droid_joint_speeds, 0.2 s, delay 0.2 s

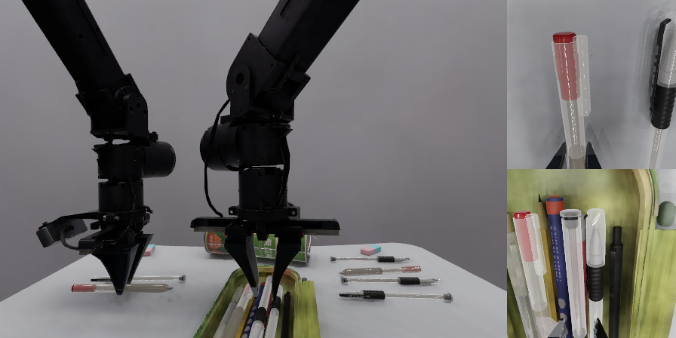R joints 46 127 87 -48 3 54, 288 -14 39, 0 -1 -100, -15 -99 1, 18. L joints -18 120 72 -40 0 -109, 344 183 21, -2 0 -100, 100 1 -2, 10. Camera -28 -8 190, 100 2 -3, 2 -100 -1

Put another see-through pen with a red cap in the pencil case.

[-0.27, -0.23, -0.26, 0.05, -0.04, 0.85, 0.73, -0.35, -0.04, 0.09, -0.12, -0.04, 0.95, 1.00]
